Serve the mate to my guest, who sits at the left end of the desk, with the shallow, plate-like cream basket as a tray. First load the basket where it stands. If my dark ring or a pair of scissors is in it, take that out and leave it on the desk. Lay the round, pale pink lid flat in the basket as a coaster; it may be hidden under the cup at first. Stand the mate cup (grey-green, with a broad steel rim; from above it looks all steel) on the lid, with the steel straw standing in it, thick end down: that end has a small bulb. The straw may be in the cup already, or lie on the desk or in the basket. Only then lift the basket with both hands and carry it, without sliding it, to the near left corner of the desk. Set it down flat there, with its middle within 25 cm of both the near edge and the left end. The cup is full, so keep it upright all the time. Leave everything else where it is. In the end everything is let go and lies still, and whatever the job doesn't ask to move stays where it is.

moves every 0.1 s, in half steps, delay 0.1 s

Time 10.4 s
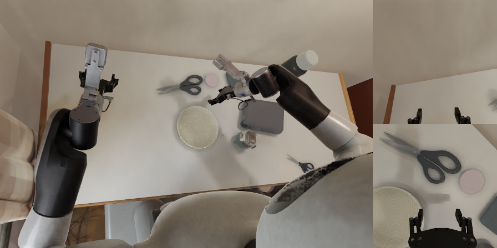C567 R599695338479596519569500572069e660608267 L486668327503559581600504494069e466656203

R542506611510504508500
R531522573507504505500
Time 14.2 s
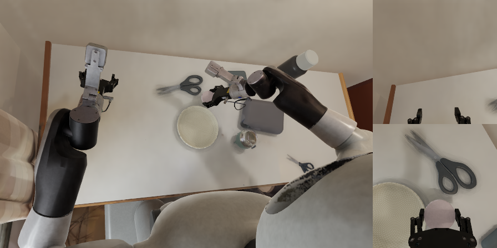C567 R588698325469594514540499591064e662606266 L486668327503559581600504494069e466656203

R458502365497464501490
R468522390499470502490
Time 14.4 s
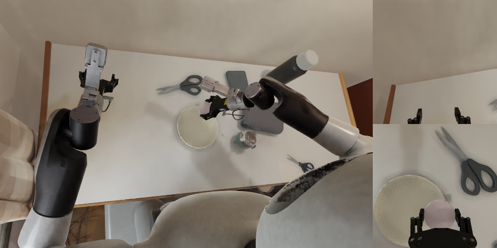C567 R583698311468594510528500596064e665607263 L486668327503559581600504494069e466656203

R474542414499476502490
R490548452498488499490
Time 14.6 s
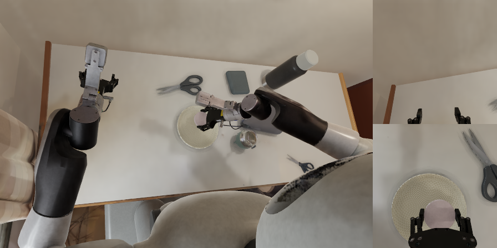C567 R581702303466594507520499598064e665607262 L486668327503559581600504494069e466656203

R494540481
R498532499
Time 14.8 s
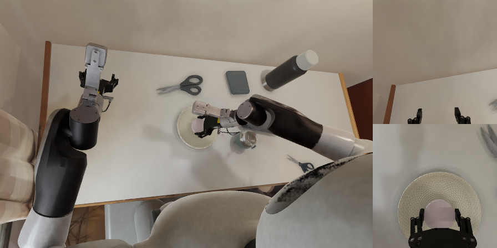C567 R580705300466594506518500598064e665609262 L486668327503559581600504494069e466656203

R499528497
R501516498500500500514
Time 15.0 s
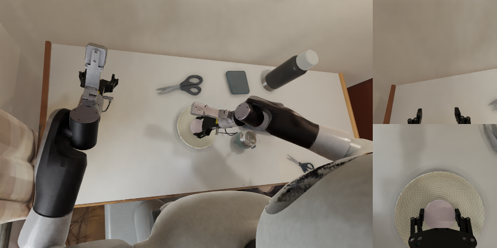C567 R580708300466594506518500598064e664610262 L486668327503559581600504494069e466656203

R500506500500500500506
hold
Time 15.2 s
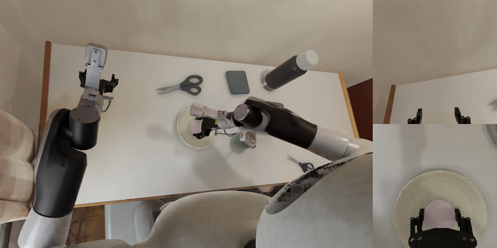C567 R580709300466594506518500598066e664610263 L486668327503559581600504494069e466656203

hold
hold
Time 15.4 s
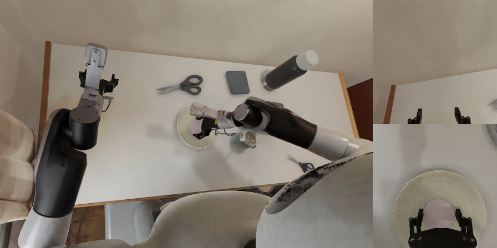C567 R580709300466594506518500598069e664610263 L486668327503559581600504494069e466656203

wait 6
R500470500500498500500
R500442500
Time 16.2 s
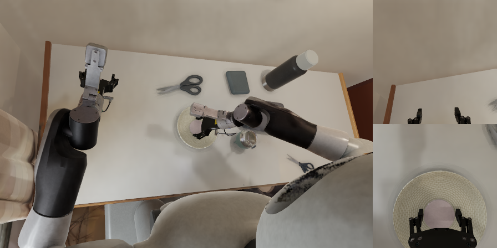C567 R580708299466594505517501598069e665609262 L486668327503559581600504494069e466656203

R526414510508486501460
R553400513513472500460
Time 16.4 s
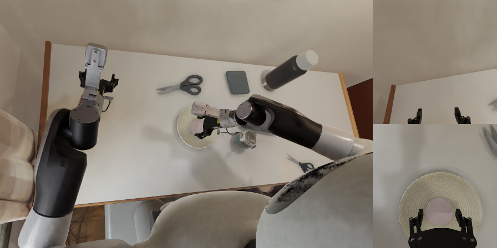C567 R581700299466594505512499599058e667605260 L486668327503559581600504494069e466656203

R584406520517464500467
R598416523521460501486
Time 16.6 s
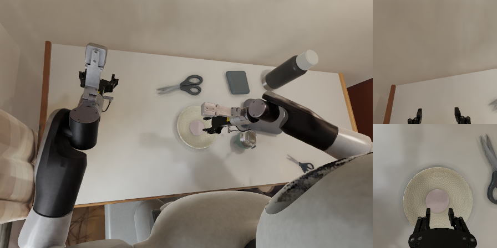C567 R586693300465594505502496600034e671601256 L486668327503559581600504494069e466656203

R613432518522460499500
R619442514522458499500
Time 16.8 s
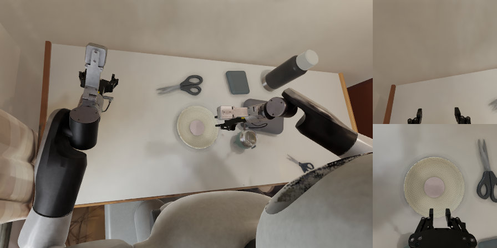C567 R596685302464593506485488598026e675597248 L486668327503559581600504494069e466656203

R625462503519458501500
R629476496519460501500
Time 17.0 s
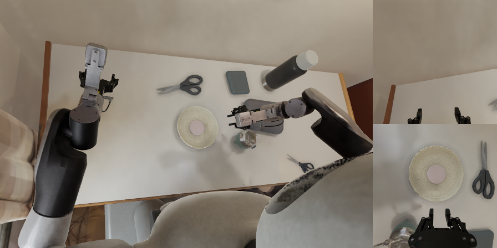C567 R608680302462592506468481593025e679595239 L486668327503559581600504494069e466656203

R619494484517464500500
R606506477515468499500
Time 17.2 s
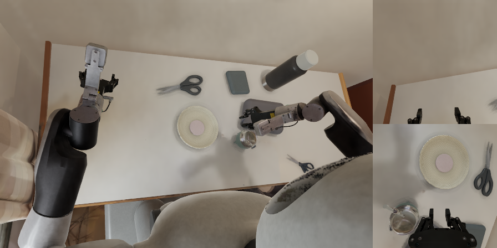C567 R620678301461592506454475585025e681594231 L486668327503559581600504494069e466656203

R572520479509480499500
R543530486506490500500
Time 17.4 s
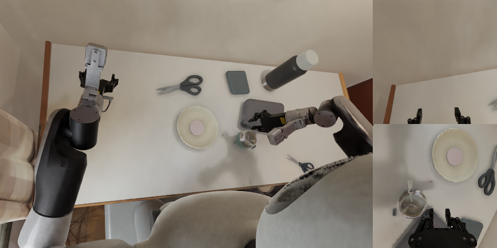C567 R629679299461592506444471578025e682594225 L486668327503559581600504494069e466656203

R516520491
R507508494
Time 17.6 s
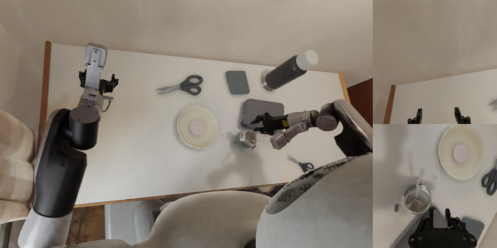C567 R632682298460592507442469575025e682594224 L486668327503559581600504494069e466656203

R503500499
hold
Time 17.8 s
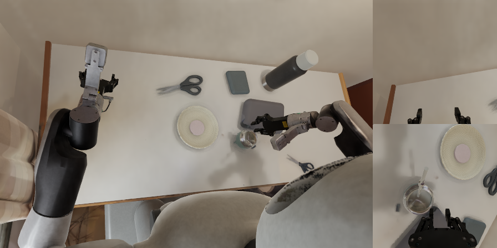C567 R633682298460592507442469575025e682594223 L486668327503559581600504494069e466656203

R495518485
R485538471
R483546477
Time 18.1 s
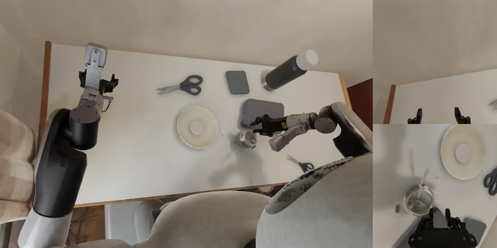C567 R632684297460591508442468575025e682594223 L486668327503559581600504494069e466656203

R486544491
R489536502
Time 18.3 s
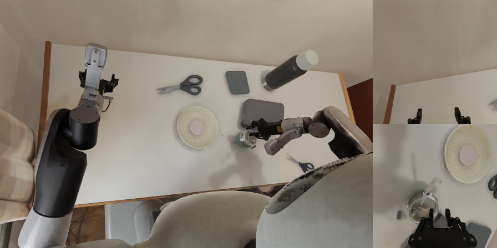C567 R630690295460591508442468575025e682594224 L486668327503559581600504494069e466656203

R489532502
R492524504
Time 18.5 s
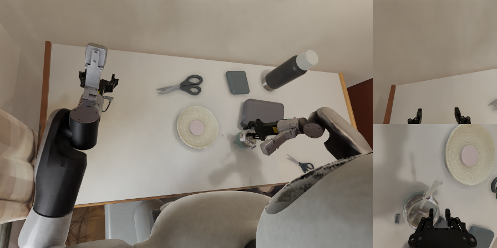C567 R629692295460591508442469575025e682594226 L486668327503559581600504494069e466656203

R496520500
R500512500498500499475
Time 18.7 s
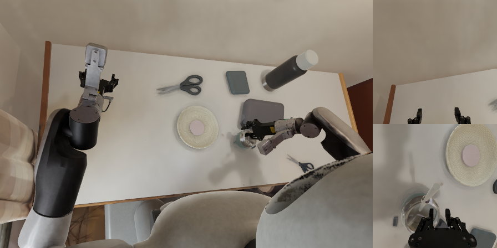C567 R629694296460591507442469575025e682594228 L486668327503559581600504494069e466656203

R500506500498500499475
R500502500500500500486
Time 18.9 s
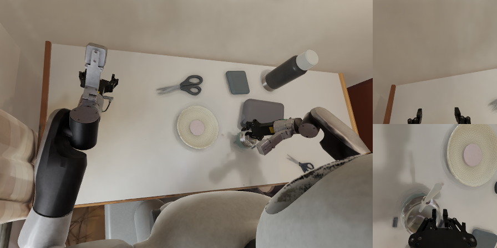C567 R629696296460592507442469575011e682594228 L486668327503559581600504494069e466656203

R497500501500500500493
R498500499500500500493
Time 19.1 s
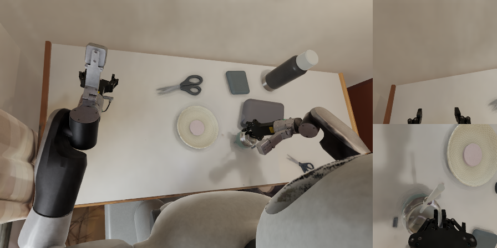C567 R629696296460592507442469575008e682595229 L486668327503559581600504494069e466656203

R498500499500500500493
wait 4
R498476499 L532510484490500492460
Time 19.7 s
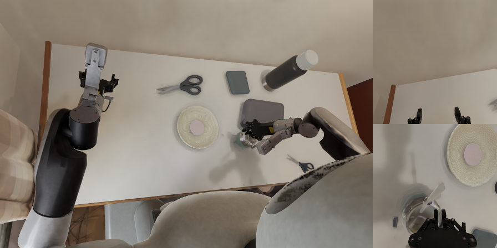C567 R629696296461592507442469576008e682594228 L486668327503559581600504494069e466657203

R497452501500502500493 L564520466478502484460
R477442517502516501493 L600522454471504474463
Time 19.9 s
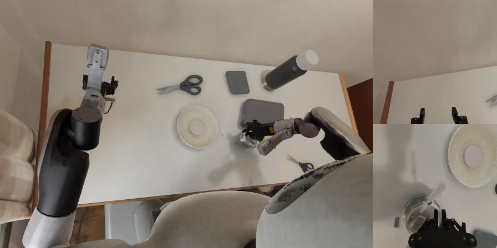C567 R628693295461592506442470576008e682594227 L489670324505564577600500494048e469658204

R457448525502528501493 L616526447465504472483
R439462527502532501493 L625534437459504472493
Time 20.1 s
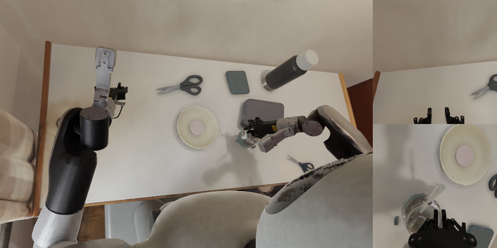C567 R626688296462592509448471580008e682594226 L499673320511570571599490494025e472659206

R435474527502534501493 L636538431455506471500e540514540
R428482527503534503493 L646540428454506468500e477488557
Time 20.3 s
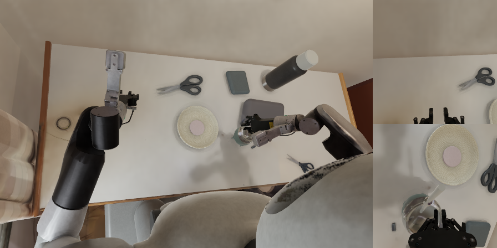C567 R618685300464592515462471588008e682594227 L513677312521579558597478496022e472659211

R428484527502532501493 L640538432456506469500
R429486525500532500493 L608538438461506477500
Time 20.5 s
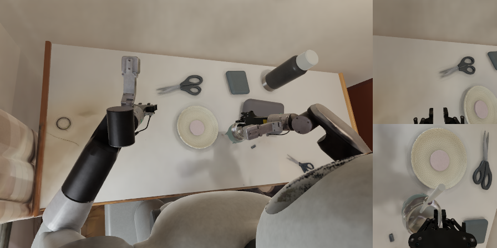C567 R613684302465592519471470591008e681594230 L526680306531583547594466498022e471658215

R425484525502532501493 L606534443464504476500e480482554
R432486524502530501493 L592528453469504480500e497490542
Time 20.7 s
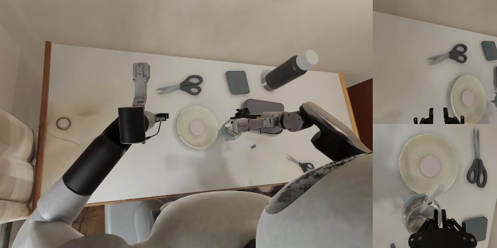C567 R606683304468592524484470594008e680595236 L537683299539585534590457502022e466656220

R435488521502526501493 L571524464476504485500
R449490517502522501493 L540512483488502491500
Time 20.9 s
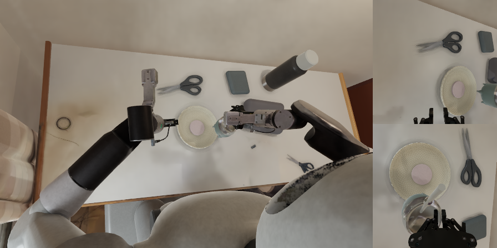C567 R600682307471592528495470595008e678595242 L546686295546586525587452505022e466655224

R457492512502516501493 L515504495e479484522
R476496508500508500493 Le471480521
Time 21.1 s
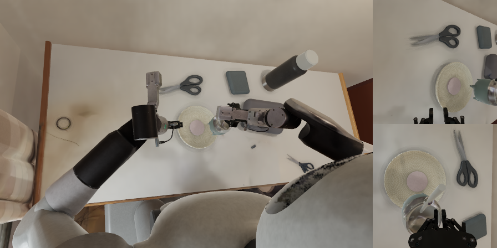C567 R595681308474592530502469595008e676596247 L550687293548585521586449507022e467655225

R489496502e496512505 L492502504
R499496504e501510496
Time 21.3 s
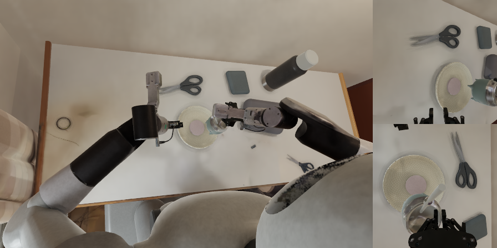C567 R593681308474592531504469595008e675597249 L549687293548585522586450507022e464653227

R501500503
R503500503
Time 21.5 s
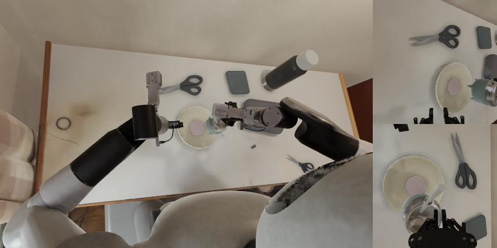C567 R593681308474592530504470595008e675598249 L549687293548585522586450507022e465653227

R502498505
R501498503
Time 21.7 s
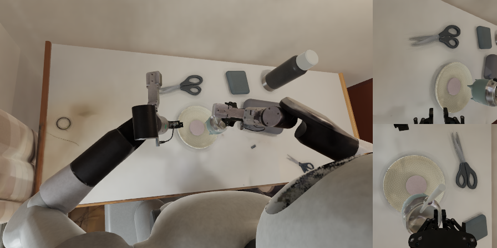C567 R593681308474592530504470595008e675598249 L549687293548585522586450507022e464653227

hold
hold
